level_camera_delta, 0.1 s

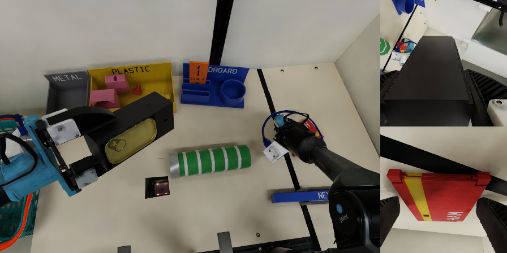R 372 687 273, 51 81 29, -51 2 86, 91. L -129 368 149, 79 24 57, -1 -92 40, 67. Camera 706, 2 91 42, 100 -2 0

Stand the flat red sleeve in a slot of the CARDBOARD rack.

R506507503500501499497 L500500500500500500460
